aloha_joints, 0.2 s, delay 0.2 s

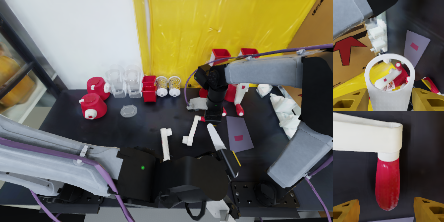R joints 29 103 68 -55 7 -53, 284 -177 41, 5 -11 -99, 99 -14 6, 49. L joints -94 89 55 3 -28 90, 43 -136 185, 42 -80 -44, 4 50 -87, 36. Camera -82 9 553, 61 1 -79, 1 -100 0
[-1.649, 1.545, 0.968, 0.049, -0.496, 1.564, 0.39, 0.503, 1.804, 1.189, -0.964, 0.122, -0.922, 0.52]

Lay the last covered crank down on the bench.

[-1.649, 1.545, 0.968, 0.055, -0.496, 1.564, 0.31, 0.509, 1.860, 1.147, -0.856, 0.125, -0.899, 0.51]
